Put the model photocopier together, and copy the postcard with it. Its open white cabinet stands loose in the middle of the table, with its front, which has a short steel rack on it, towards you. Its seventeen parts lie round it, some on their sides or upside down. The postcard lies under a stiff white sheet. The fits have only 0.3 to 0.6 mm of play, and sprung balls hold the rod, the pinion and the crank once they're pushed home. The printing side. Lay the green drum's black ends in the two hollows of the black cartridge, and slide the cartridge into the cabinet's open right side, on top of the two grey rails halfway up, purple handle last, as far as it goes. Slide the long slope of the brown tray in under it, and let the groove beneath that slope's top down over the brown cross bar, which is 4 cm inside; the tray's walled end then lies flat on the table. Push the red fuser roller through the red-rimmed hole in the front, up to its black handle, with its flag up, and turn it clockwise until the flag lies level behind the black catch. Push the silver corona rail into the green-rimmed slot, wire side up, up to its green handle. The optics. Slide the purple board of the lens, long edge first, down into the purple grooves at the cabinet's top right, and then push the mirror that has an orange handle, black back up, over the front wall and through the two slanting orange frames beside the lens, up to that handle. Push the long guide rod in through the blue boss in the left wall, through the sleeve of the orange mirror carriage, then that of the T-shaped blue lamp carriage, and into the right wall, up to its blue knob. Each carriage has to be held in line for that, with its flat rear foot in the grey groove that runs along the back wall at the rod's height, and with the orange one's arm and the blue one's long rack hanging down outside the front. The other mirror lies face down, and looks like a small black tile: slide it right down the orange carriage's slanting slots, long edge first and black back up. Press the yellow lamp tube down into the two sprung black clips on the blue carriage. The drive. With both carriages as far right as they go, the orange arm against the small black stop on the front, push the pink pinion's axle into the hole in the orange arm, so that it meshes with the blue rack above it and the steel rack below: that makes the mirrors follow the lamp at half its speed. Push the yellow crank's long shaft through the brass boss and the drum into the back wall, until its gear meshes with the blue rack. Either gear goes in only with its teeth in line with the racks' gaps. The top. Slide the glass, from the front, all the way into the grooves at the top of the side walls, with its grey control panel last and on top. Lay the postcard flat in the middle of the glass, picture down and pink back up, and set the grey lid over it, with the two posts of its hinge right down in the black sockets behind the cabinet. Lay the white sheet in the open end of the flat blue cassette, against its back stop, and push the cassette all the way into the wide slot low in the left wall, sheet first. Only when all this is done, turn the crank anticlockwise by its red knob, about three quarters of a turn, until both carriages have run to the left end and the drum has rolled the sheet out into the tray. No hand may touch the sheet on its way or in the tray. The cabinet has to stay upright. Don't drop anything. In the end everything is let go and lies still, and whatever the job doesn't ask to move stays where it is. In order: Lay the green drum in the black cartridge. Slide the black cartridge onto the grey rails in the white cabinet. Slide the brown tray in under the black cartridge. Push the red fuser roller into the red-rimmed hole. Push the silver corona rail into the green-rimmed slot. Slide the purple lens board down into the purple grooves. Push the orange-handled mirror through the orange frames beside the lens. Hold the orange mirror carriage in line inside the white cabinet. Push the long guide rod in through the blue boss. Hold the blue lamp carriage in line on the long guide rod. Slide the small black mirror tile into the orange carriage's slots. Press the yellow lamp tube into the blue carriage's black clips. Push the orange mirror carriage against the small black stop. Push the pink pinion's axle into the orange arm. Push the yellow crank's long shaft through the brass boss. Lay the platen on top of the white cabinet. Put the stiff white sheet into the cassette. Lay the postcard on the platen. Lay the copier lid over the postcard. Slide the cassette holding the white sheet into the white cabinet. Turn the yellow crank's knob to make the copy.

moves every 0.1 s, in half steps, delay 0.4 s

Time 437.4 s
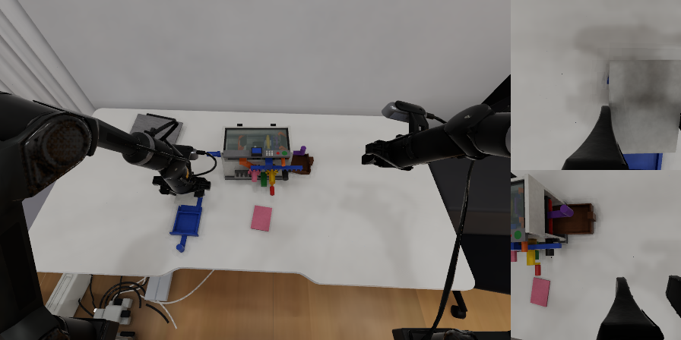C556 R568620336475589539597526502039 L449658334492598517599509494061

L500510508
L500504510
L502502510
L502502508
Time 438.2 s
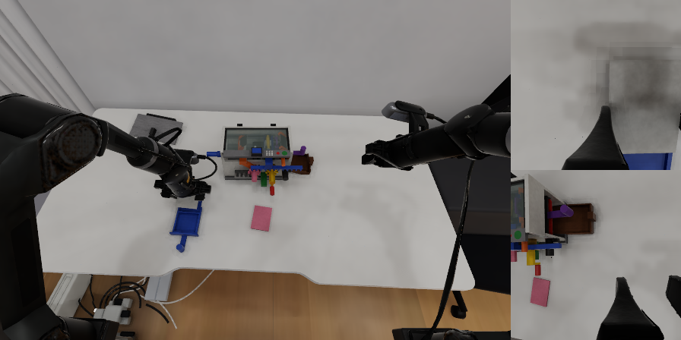C556 R568620336475589539597526502039 L449662333492598517599509494061

L502498504
hold
hold
hold
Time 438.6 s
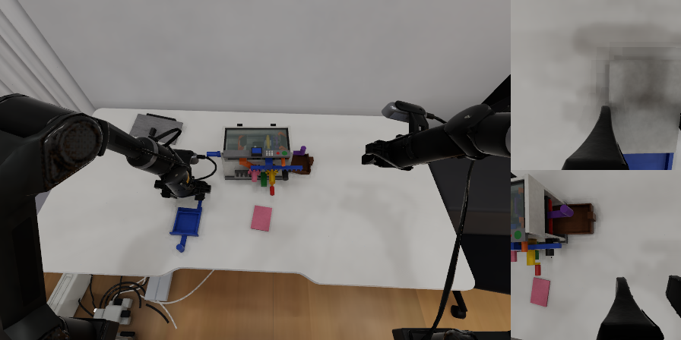C556 R568620336475589539597526502039 L448662334493598517599508494061

L502506502
L504514502
L504520500
L504520498
L502514500
L504510498
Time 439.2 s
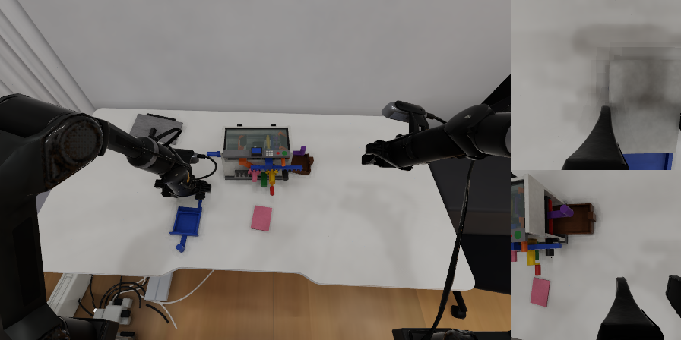C556 R568620336475589539597526502039 L449663335493598518600508495061

L504510498
L504508494
L504506492
L503504488
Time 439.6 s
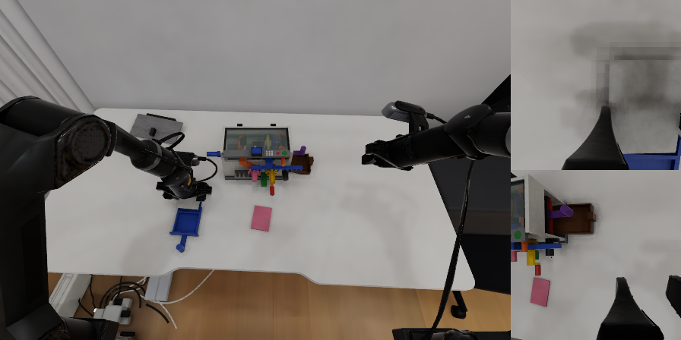C556 R568620336475589539597526502039 L449665335493598517600508495061

L503506484
L503506482
L501506482
L501504484
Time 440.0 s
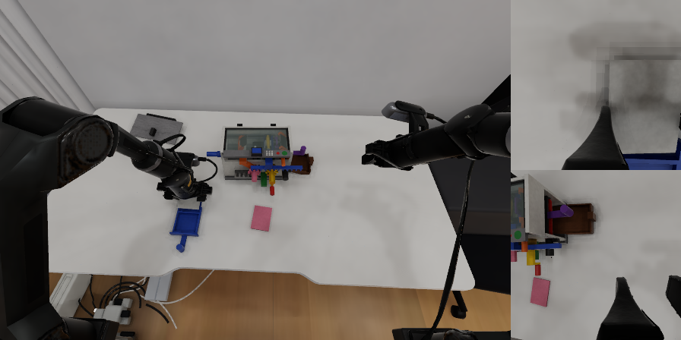C556 R568620336475589539597526502039 L449666335493598518600508496061

L501504486
L501504486
L501504486
L501504488
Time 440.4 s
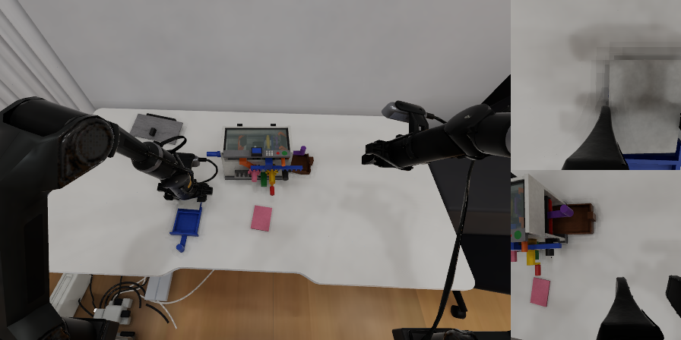C556 R568620336475589539597526502039 L449666335493598519600508496061

L500502492
L500500496
hold
hold
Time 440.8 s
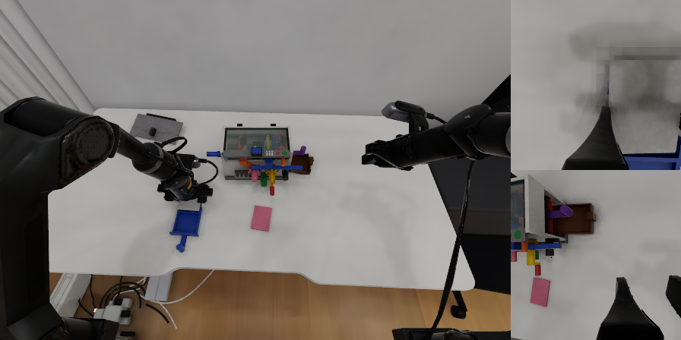C556 R568620336475589539597526502039 L449667333493598518600508495061

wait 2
L498500498500502502514
L498500498500502502508
hold
L500498504
L500498504
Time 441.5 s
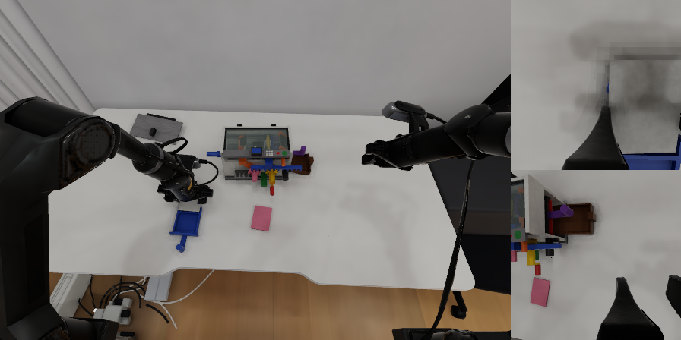C556 R568620336475589539597526502039 L449667333493598518600508495066

L500498504
L500500504
L506500504
L512500503
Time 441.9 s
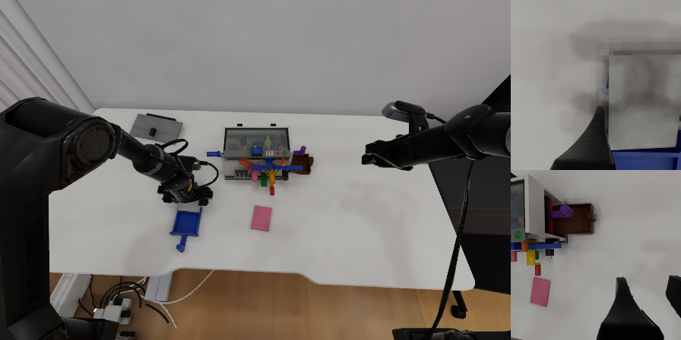C556 R568620336475589539597526502039 L449667332492598518599509494070

L514500503
L514500503
L514500503
L508500504
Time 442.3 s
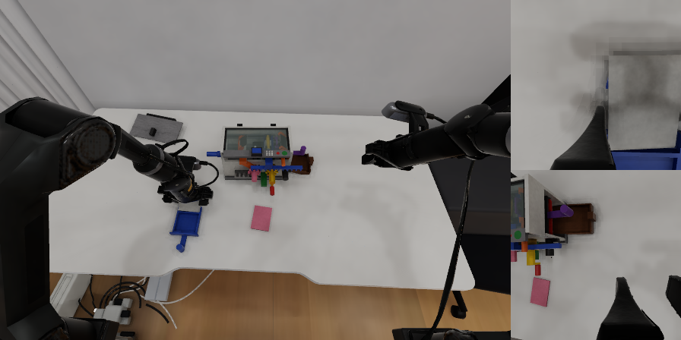C556 R568620336475589539597526502039 L450667332492598518599509494070

L504500504
hold
hold
hold
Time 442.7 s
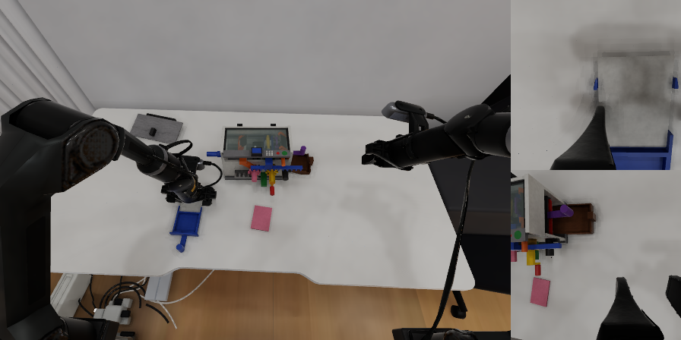C556 R568620336475589539597526502039 L452667333493598519599508492070

hold
hold
hold
hold
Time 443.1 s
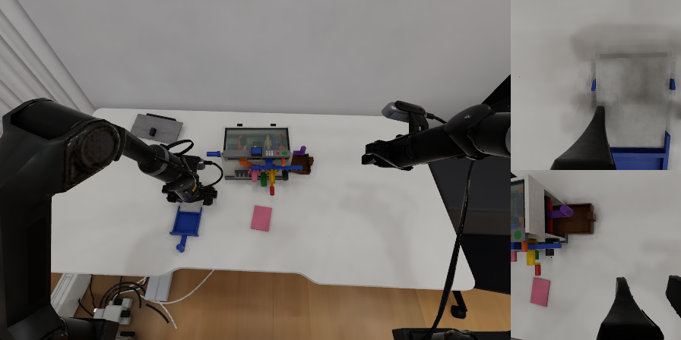C556 R568620336475589539597526502039 L452667333493598519599508493070

L498486500
L496470500
L504444498500498494500
L514422495501498486500
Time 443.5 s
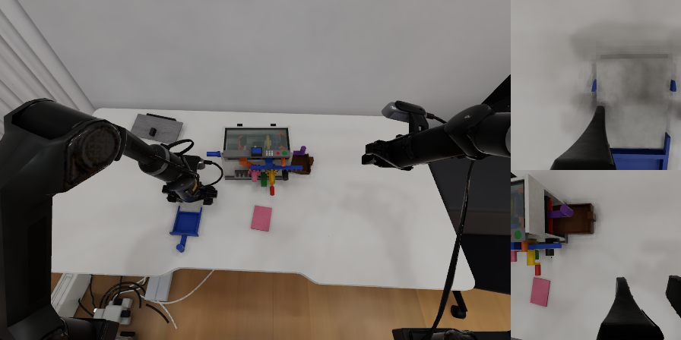C556 R568620336475589539597526502039 L452667333493598519599509494070

L539442482505496476500
L559470473509496470500
L563492473509496472500
L577496476515498471505
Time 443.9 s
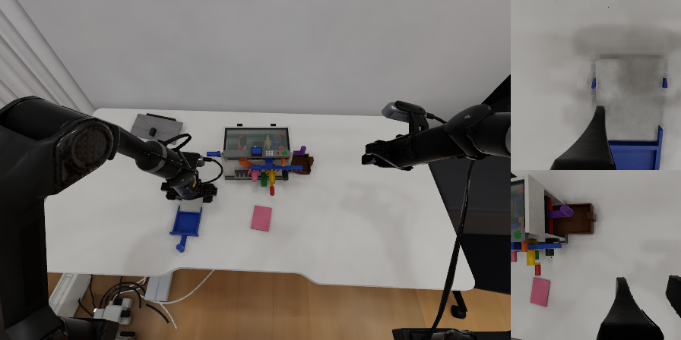C556 R568620336475589539597526502039 L454660333495598518600506494070

L583492480519498469505
L587492478519498469500
L563492487515496475500
L561494487517498479500
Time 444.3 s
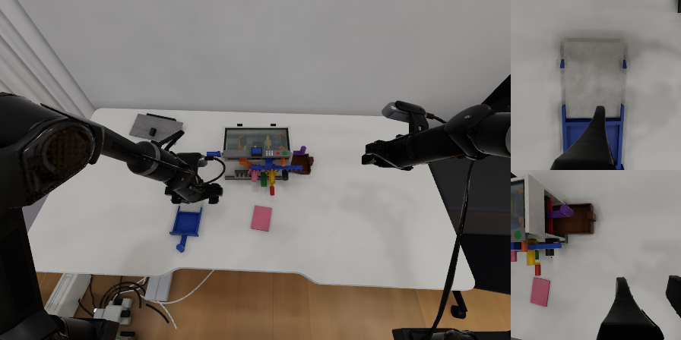C556 R568620336475589539597526502039 L463658328508598520600492497071

L567498481519500481500
L579502474523502481500
L555502483517500487500
L549500486526504499500
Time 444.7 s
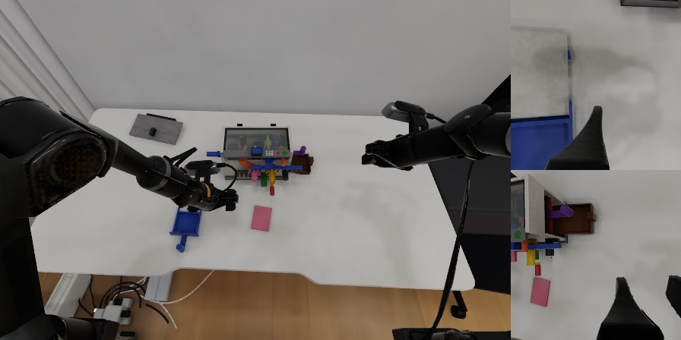C556 R568620336475589539597526502039 L475658325521594528598479496074

L549500486532506508500
L538500490529506511500
L532498492529502517500
L532496498529502517500
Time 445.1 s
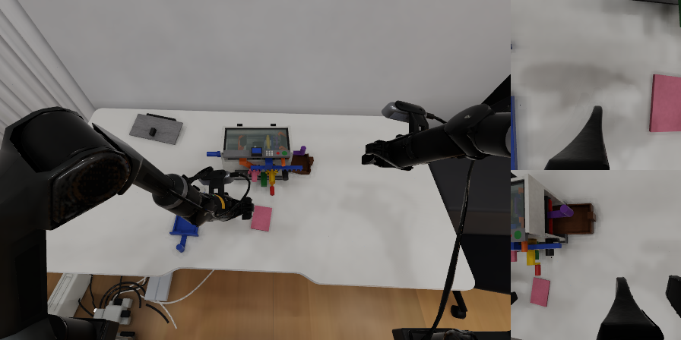C556 R568620336475589539597526502039 L487659321528589537596473492074

L534494502531502519500
L520492505523500513500
L514492507519498511500
L512492507516498509500
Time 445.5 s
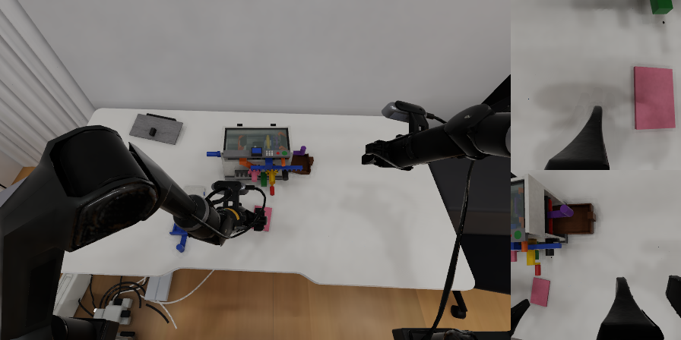C556 R568620336475589539597526502039 L493660317524585546597481486074

L514492507517498511500
L512494505515498511500
L512494505515496511500
L510494506515496511500
